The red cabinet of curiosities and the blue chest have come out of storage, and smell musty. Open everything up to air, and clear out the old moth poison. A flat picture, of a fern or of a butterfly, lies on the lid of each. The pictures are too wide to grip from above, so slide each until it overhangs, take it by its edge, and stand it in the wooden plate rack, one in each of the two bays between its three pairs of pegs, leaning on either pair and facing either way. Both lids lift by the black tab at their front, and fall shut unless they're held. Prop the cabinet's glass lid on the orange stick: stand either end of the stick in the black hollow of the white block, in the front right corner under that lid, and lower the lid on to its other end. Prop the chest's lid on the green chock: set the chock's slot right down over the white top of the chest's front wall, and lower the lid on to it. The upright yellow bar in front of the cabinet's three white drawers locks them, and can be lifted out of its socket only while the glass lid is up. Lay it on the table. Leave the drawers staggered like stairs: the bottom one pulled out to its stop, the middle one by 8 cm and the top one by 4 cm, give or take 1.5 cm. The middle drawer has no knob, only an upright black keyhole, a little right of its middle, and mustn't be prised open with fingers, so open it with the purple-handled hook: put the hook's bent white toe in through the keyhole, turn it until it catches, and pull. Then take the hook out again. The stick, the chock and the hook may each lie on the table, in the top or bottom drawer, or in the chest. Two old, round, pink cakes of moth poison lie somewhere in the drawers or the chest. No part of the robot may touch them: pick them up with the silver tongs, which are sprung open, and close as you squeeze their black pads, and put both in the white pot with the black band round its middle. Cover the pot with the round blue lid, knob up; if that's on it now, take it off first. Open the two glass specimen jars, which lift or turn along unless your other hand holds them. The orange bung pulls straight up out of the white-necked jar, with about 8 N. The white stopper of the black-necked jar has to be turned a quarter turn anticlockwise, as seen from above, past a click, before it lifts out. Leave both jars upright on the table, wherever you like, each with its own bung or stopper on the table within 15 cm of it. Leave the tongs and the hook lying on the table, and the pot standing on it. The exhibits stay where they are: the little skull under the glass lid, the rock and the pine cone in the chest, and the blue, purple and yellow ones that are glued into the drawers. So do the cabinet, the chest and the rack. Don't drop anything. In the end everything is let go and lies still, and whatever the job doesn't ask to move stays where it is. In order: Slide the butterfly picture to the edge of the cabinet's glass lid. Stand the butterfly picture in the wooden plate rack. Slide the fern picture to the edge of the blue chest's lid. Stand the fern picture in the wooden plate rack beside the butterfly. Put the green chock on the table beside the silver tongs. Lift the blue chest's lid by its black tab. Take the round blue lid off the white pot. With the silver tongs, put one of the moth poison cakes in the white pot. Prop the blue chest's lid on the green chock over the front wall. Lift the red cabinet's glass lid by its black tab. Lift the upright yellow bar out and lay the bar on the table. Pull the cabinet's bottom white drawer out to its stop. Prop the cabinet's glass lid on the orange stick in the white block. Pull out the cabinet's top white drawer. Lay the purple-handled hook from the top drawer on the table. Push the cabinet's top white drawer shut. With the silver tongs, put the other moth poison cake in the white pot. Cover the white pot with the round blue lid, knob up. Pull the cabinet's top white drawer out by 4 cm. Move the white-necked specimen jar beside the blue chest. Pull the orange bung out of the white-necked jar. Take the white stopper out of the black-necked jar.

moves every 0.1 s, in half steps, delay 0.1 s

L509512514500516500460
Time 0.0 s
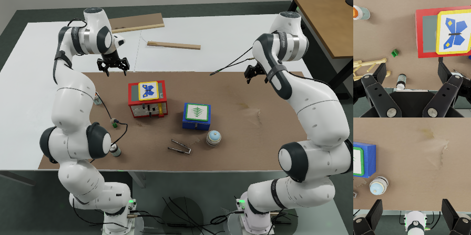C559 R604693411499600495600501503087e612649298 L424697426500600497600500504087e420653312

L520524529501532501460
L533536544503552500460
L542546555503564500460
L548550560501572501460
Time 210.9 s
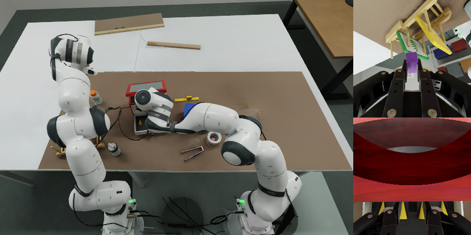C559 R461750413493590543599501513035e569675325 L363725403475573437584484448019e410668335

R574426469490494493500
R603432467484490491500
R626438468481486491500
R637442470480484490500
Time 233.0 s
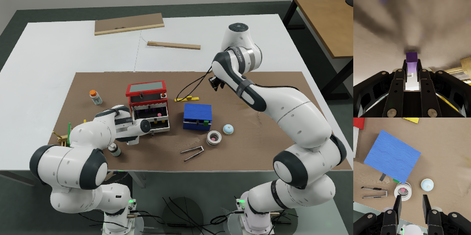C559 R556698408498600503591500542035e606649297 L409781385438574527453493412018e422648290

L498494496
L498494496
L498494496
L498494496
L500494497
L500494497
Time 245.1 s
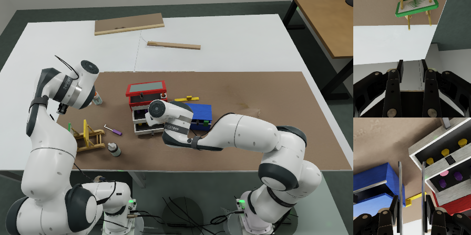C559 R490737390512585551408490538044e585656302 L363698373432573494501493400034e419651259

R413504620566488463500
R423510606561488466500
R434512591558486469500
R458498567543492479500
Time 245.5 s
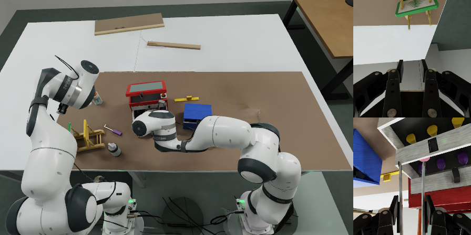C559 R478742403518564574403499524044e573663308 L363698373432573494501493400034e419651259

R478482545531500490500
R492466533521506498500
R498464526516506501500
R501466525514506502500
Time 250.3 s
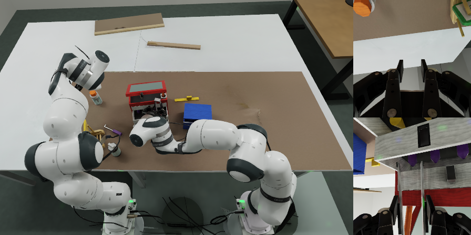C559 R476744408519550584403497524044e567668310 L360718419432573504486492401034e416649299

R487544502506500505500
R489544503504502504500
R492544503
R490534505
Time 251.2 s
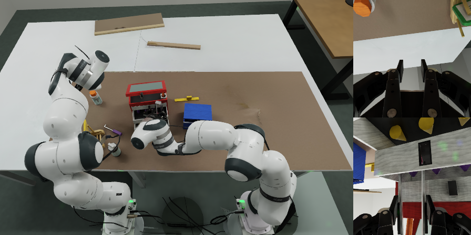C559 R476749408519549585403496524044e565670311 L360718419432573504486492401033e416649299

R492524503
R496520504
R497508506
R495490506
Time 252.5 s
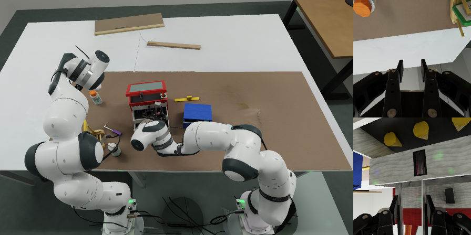C559 R474752408519548586403494524044e564671311 L360718418432573504486492401033e416649299

R503500500499500499460
R503500500499500499460
R503500500499500499466
R503500500499500499466
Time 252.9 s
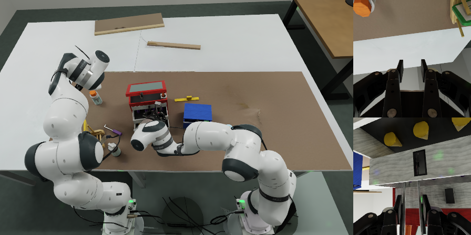C559 R474752408519548586403494524034e564671311 L360718418432573504486492401033e416649299

R503500500499500499466
hold
hold
hold
hold
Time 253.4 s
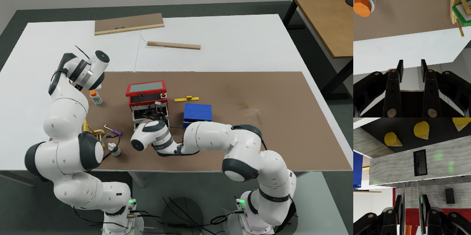C559 R475752408519548585403495524034e564671311 L360718418432573504486492401033e416649299

R503482497
R506466497499500499490
R506448497
R507434495
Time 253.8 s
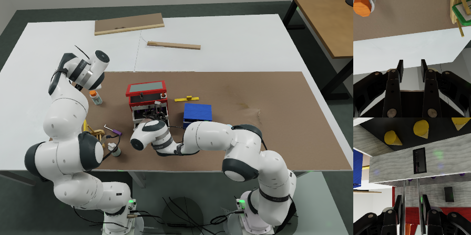C559 R474750408518549585403496524034e564670311 L360718418432573504486492401033e416649299

R515420492500504497490
R522410490500506497490
R536396484500510497490
R547386475500512497490
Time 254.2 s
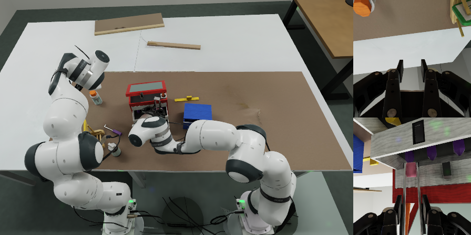C559 R476737409521549584403496526034e568666308 L360718418432573504486492401033e416649299

R577394459500514500490
R602406447500516500490
R630434434501516501490
R651458426501516501490
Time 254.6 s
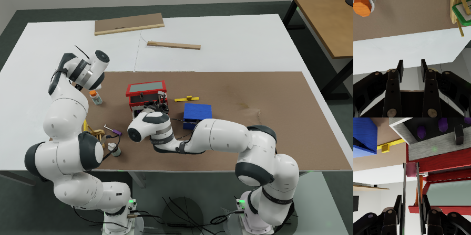C559 R485724405526550583405496532034e575661304 L360718418432573504486492401033e416649299

R662478422501514501490
R666486421503514503490
R666490421504514504490
R666492421506516503490
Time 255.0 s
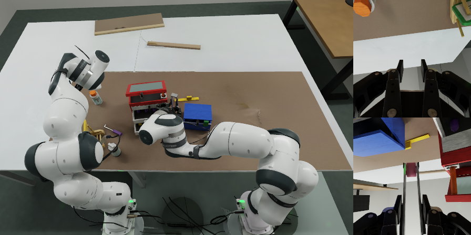C559 R504721396531551580408497538034e589653295 L360718418432573504486492401033e416649299

R666494421506516503490
R665496422506516503490
R663506424507516504490
R662514425507516504490
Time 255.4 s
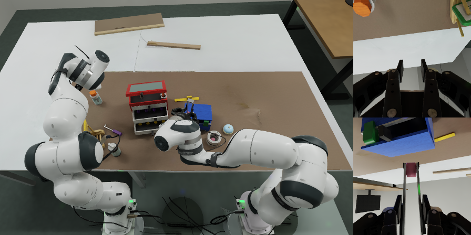C559 R525721387537552577410497544034e603649286 L360718418432573504486492401033e416649299

R654534431507518504490
R647548436507518504490
R630570445507518504490
R615586453507518504490
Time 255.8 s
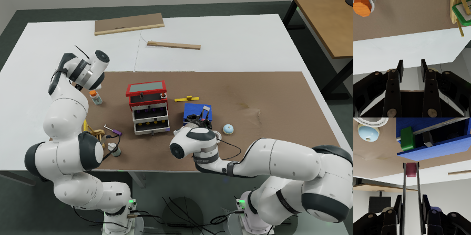C559 R544728379542552574414497551034e613648279 L360718418432573504486492401033e416649299

R592600464509516502490
R571608475509514502490
R556602480507512501490
R546592485507510501490
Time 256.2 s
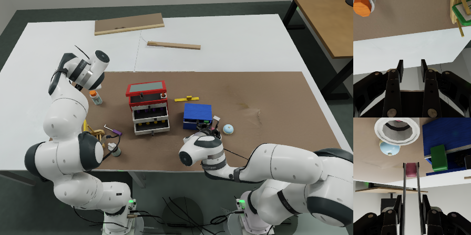C559 R556744374549552570419497558034e615648278 L360718418432573504486492401033e416649299

R529560494507506501490
R516532501507504501490
R506510505509500502490
R502500507509500502490
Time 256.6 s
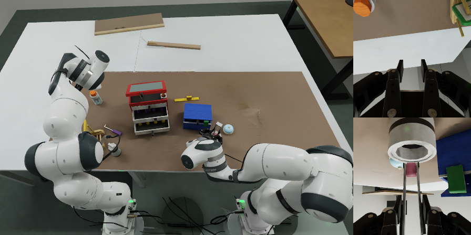C559 R559752372551552568421499561034e612648280 L360718418432573504486492401033e416649299

R502496507509500502490
R502496507509500502490
R502498507509498502490
R503498506507498501490
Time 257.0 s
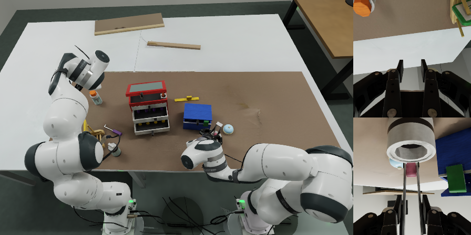C559 R559751372551551569421496561034e612648279 L360718418432573504486492401033e416649299

R503500503
hold
hold
hold
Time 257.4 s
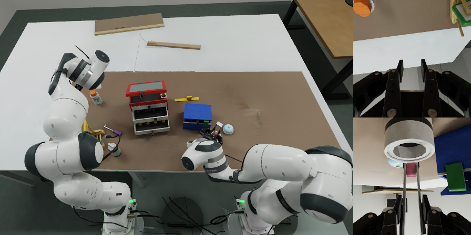C559 R559752373551550570421495561034e611648280 L360718418432573504486492401033e416649299

hold
R499510501501502496490
R497522503504506493490
R497536503503504494490
R499546504503504494490
R497548506
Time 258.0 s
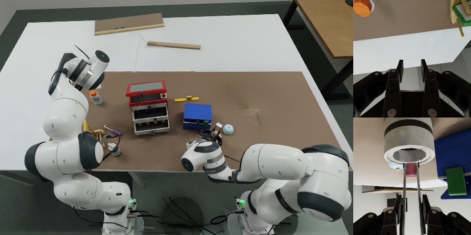C559 R559756373552548571421495561034e608648282 L360718418432573504486492401033e416649299

R496550504
R497548503497502497490
R499548499
R499532501
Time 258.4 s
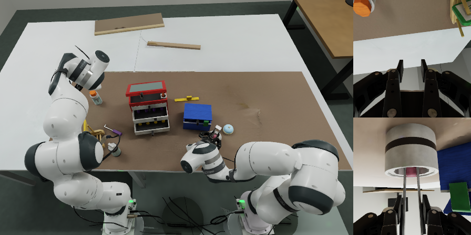C559 R560762373552548570421496561034e604648285 L360718418432573504486492401033e416649299

R499520501
R497510503
R496504502
R496502502
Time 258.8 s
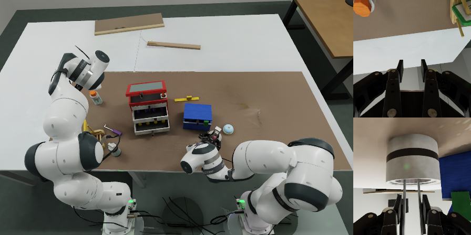C559 R560765372553549570421497562034e602649286 L360718418432573504486492401033e416649299

R496502502
R496502502
R497502503
R497500503
R497500503
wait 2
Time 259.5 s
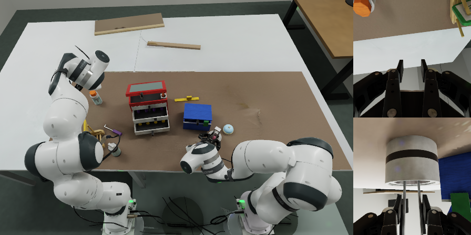C559 R560765373553549570421497562034e602649287 L360718418432573504486492401033e416649299

hold
hold
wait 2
R501498499501500499514
R501498499501500499510
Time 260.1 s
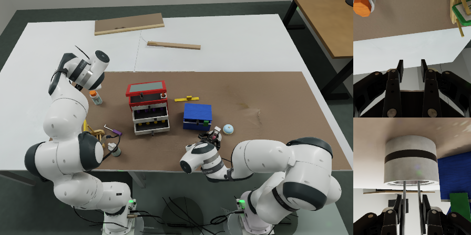C559 R559765373553549570421497562034e602649287 L360718418432573504486492401033e416649299

R501498499501500499510
hold
hold
hold
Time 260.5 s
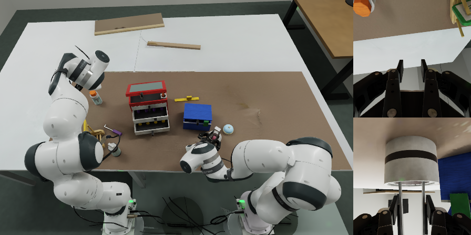C559 R560765373553549570421497562044e601649287 L360718418432573504486492401033e416649298

hold
hold
hold
hold
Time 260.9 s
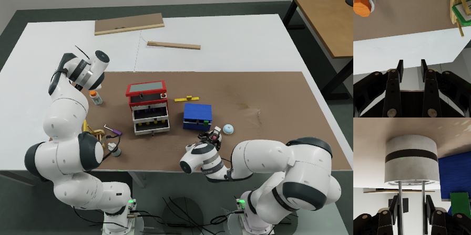C559 R560765373553548570421497562044e602649287 L360718418432573504486492401033e416649298

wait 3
R503480497
R504462496499500499500
R504444496
R504430493
R505424488
R505424486493500499500
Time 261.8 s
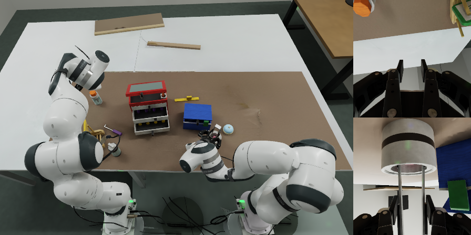C559 R559757374553546571421496562044e605648284 L360718418432573504486492401033e416649298

R506430484492500500500
R506436484492500500500
R507438490495512512500
R507438495498522523500
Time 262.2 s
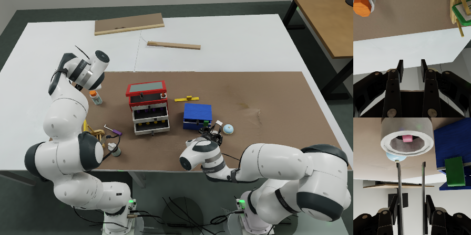C559 R559747374554546571422495562044e610648280 L360718418432573504486492401033e416649298

R507436504500532535500
R511434515502540545500
R514438526503546554500
R516444533504550558500
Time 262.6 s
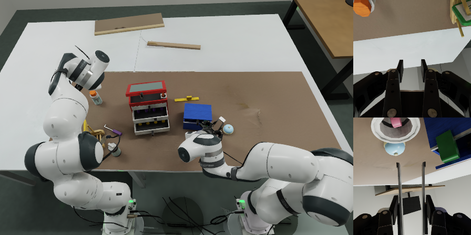C559 R559738376556553564436479574044e614648277 L360718418432573504486492401033e416649298

R515454540504552561500
R512462546506552562500
R510474555507550563500
R509482562507550563500
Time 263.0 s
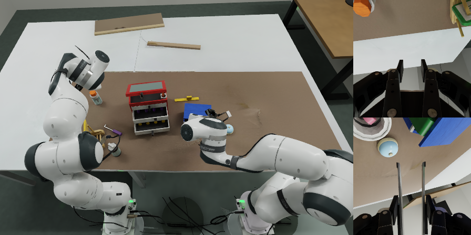C559 R562730384555565553466460585044e616648277 L360718418432573504486492401033e416649298

R509490570507550563500
R509496576509550565500
R508500583509552565500
R509504586509552565500
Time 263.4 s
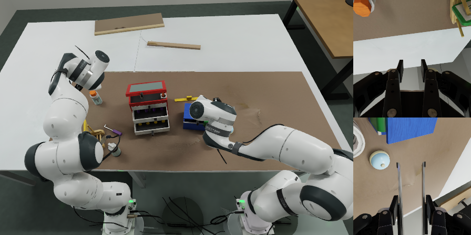C559 R566728394546577544502450586044e616648279 L360718418432573504486492401033e416649298

R507506590509552565500
R508506593510550563500
R509512592510550563500
R509516592512552562500
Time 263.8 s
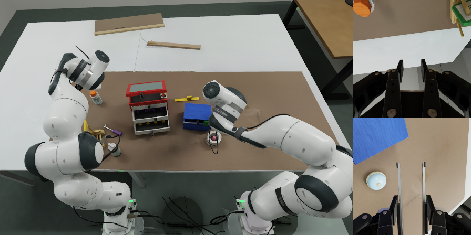C559 R570728406532587538539451578044e615648283 L360718418432573504486492401033e416649298

R509530586512552562500
R510540582513552563500
R508562575513550563500
R509580568513550563500
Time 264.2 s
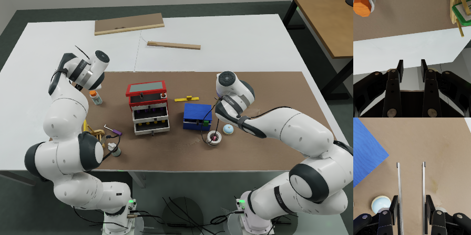C559 R572734418516591537571463560044e614648289 L360718418432573504486492401033e416649298

R508604553513548557500
R508620545513546555500
R506630538511542550500
R506634535511540548500
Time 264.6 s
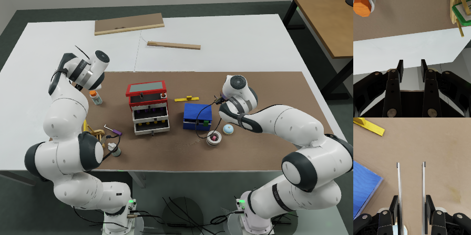C559 R573754425498592540591485538044e610649298 L360718418432573504486492401033e416649298

R510622533512532540500
R514610532513526533500
R520588529512518522500
R525570526511512512500
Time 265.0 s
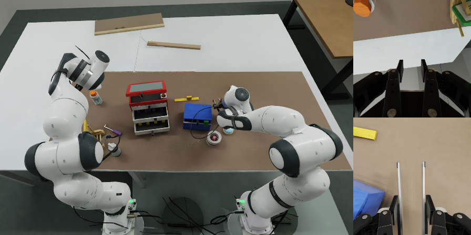C559 R573771427490590543597499525044e605652307 L360718418432573504486492401033e416649298

R524548521510508507500
R524532519509506505500
R522522512507506504500
R522520506507504504500
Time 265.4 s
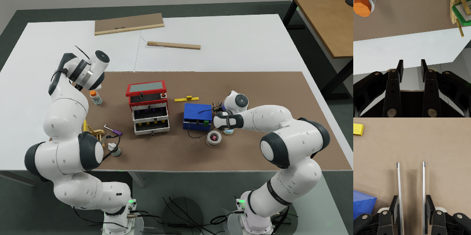C559 R574780428489589544598502521044e602655314 L360718418432573504486492401033e416649298

R519508506507504501500
R519500506507502501500
R519492509508502500500
R519486509508502500500
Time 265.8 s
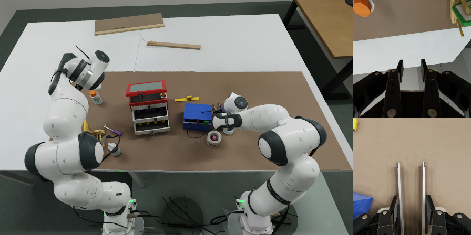C559 R574782428489589544598503520044e601656316 L360718418432573504486492401033e416649298

R519486509508500500500
R519488509508500500500
R517490505506500500500
R514492502
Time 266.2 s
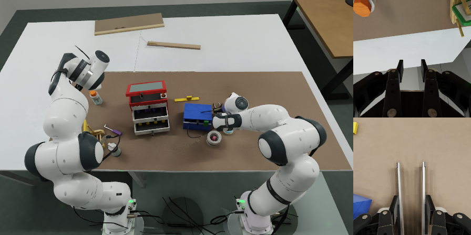C559 R575782429489588546598502520044e601656316 L360718418432573504486492401033e416649298

R510494501
R506494500
R501494499
R497494497
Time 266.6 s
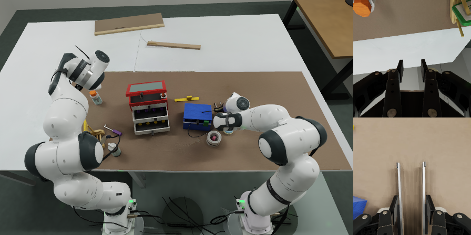C559 R577781429489588547598502520044e602656316 L360718418432573504486492401033e416649298

R497496497
R497496497
R497498494
R498498496
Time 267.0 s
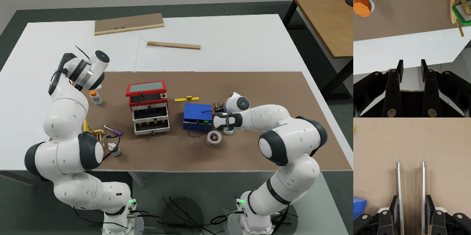C559 R577781429489588547598502520044e602655316 L360718418432573504486492401033e416649298

R497500497
hold
hold
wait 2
R500502500500500500523
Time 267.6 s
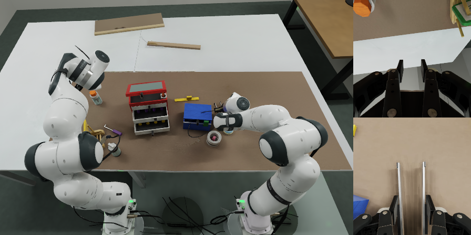C559 R576781429489588547598502520044e602655315 L360718418432573504486492401033e416649298

R500502500500500500523
R500502500500500500522
R500500500500500500509
hold
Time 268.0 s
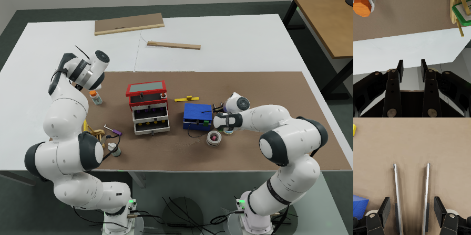C559 R576781429489588547598502520067e602655314 L360718418432573504486492401033e416649298

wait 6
R499480489499502501500
R500460476
R501438463494502503500
R502424450493504502500
R511428429483508501466
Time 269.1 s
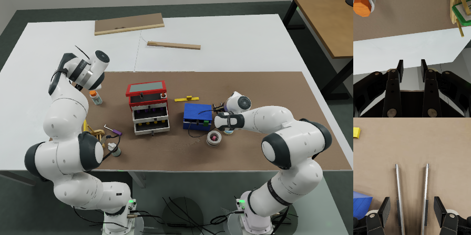C559 R576775427488588546598503520067e605653309 L360718418432573504486492401033e416649298

R521438408472510499466
R531456394462514495468
R538466386456516492485
R542476387454518488500
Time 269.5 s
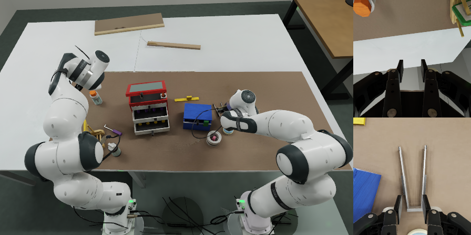C559 R579767413491595530599505516034e611649297 L360718418432573504486492401033e416649298

R547482391455518487500
R549486401457518485500
R549486410458516487500
R538488446473512489500
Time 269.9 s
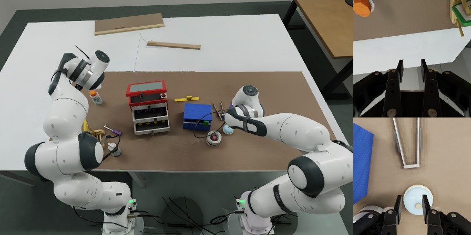C559 R584766395496600506599504509034e616648288 L360718418432573504486492401033e416649298

R527490479487510491500
R517494499495508493500
R515496508498508493500
R513498509498508493500
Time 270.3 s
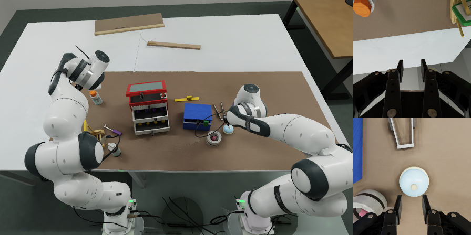C559 R585765391497600500600503508034e617648286 L360718418432573504486492401033e416649298

R513496509498508493500
R512498511500506494500
R509500511
R506502508
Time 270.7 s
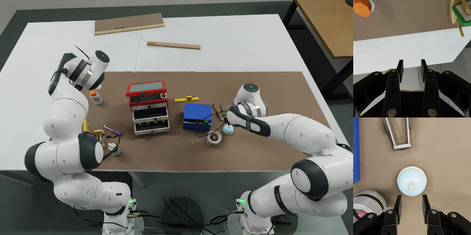C559 R587764392499600500600501505034e617648286 L360718418432573504486492401033e416649298

R502504504
R497504503
R496504502
R496504502
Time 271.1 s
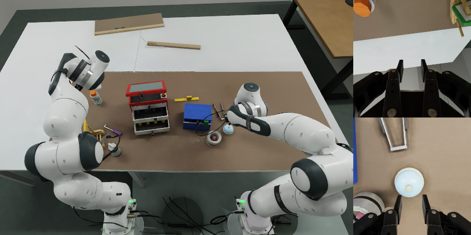C559 R588764392499600500600501504034e617648287 L360718418432573504486492401033e416649298

R496502502
hold
hold
hold
